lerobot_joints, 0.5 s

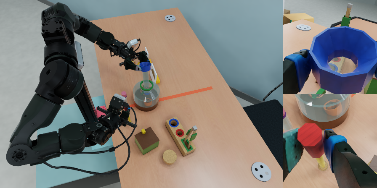R joints -57 41 24 125 31 38 -6, 173 -148 231, 59 65 -48, 73 -68 -2, 16. L joints -22 -45 57 75 -39 -36 -38, 306 47 232, 44 -89 11, -89 -42 17, 50. Camera 122 -561 922, 15 55 -82, 96 -27 0
{"right_j1.pos": -57.2, "right_j2.pos": 40.6, "right_j3.pos": 24.3, "right_j4.pos": 125.0, "right_j5.pos": 30.9, "right_j6.pos": 38.2, "right_j7.pos": -5.8, "right_grip.pos": 17, "left_j1.pos": -22.5, "left_j2.pos": -44.6, "left_j3.pos": 57.4, "left_j4.pos": 74.9, "left_j5.pos": -39.0, "left_j6.pos": -36.1, "left_j7.pos": -37.6, "left_grip.pos": 55}

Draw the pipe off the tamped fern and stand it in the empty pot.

{"right_j1.pos": -59.7, "right_j2.pos": 46.0, "right_j3.pos": 24.4, "right_j4.pos": 125.2, "right_j5.pos": 32.1, "right_j6.pos": 33.5, "right_j7.pos": -1.9, "right_grip.pos": 0, "left_j1.pos": -25.5, "left_j2.pos": -41.2, "left_j3.pos": 64.8, "left_j4.pos": 68.7, "left_j5.pos": -37.2, "left_j6.pos": -33.4, "left_j7.pos": -43.7, "left_grip.pos": 9}
